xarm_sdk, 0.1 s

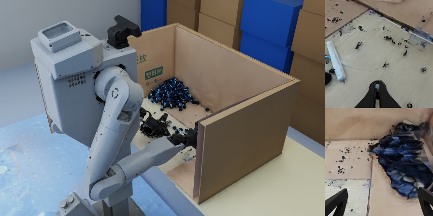R 442 -239 140, 93 2 -36, 1 -100 -2, 89. L 369 -19 59, 52 -64 -56, -77 -64 0, 5. Camera -571 -1246 1305, 49 67 -56, 81 -59 0
right.set_servo_cartesian([441.7, -238.9, 140.2, -176.7, -68.6, -2.4])
right.set_gripper_position(844)
left.set_servo_cartesian([369.1, -18.8, 59.4, 179.7, -55.6, -50.1])
left.set_gripper_position(44)

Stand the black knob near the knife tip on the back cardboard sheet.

right.set_servo_cartesian([442.5, -240.9, 141.2, -176.8, -68.6, -2.3])
right.set_gripper_position(843)
left.set_servo_cartesian([367.6, -15.8, 68.5, 180.3, -55.7, -50.6])
left.set_gripper_position(0)
